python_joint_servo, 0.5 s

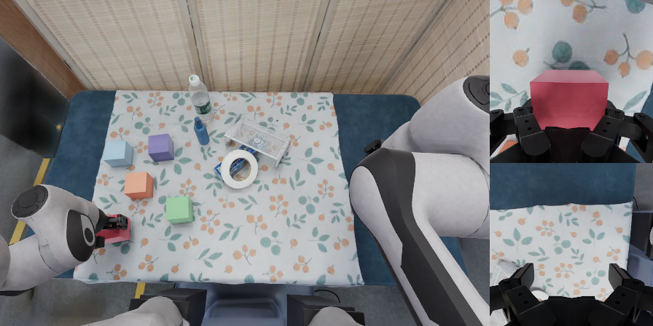R joints 0 -40 -1 -152 0 113 44, 336 -253 326, 2 1 -100, -100 -1 -2, 85. L joints 15 -5 22 -172 7 167 151, 253 422 61, 0 -1 -100, -24 97 -1, 64. Camera 146 -3 879, 39 3 -92, 5 -100 -1
right.servo_j([0.000, -0.703, -0.013, -2.660, -0.004, 1.972, 0.768])
right.gripper.move(0.085)
left.servo_j([0.264, -0.084, 0.379, -3.004, 0.130, 2.916, 2.629])
left.gripper.move(0.064)

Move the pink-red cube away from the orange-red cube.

left.servo_j([0.211, -0.008, 0.384, -2.997, -0.014, 2.992, 2.725])
left.gripper.move(0.085)
